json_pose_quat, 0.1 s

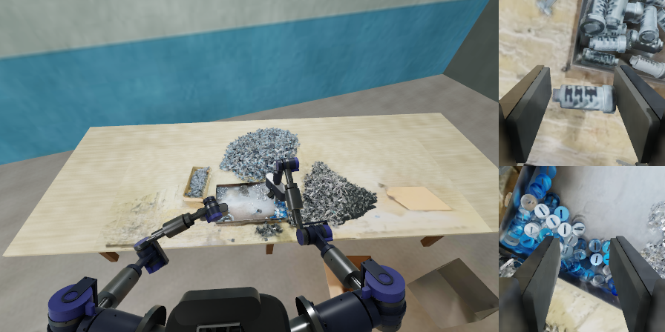R 634 -230 119, 1 0 -100, 85 53 1, 29. L 551 121 83, 24 4 -97, 20 -98 0, 37. Camera -100 -60 1252, 67 -2 -75, -6 -100 -2
{"right": {"position": [0.634, -0.230, 0.119], "rotation": [0.003, 0.484, 0.875, 0.004], "gripper": 0.029}, "left": {"position": [0.551, 0.121, 0.083], "rotation": [0.010, -0.988, -0.101, -0.120], "gripper": 0.037}}

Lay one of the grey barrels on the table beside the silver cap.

{"right": {"position": [0.635, -0.228, 0.120], "rotation": [0.000, 0.480, 0.877, 0.004], "gripper": 0.028}, "left": {"position": [0.521, 0.138, 0.079], "rotation": [0.020, -0.980, -0.152, -0.124], "gripper": 0.034}}
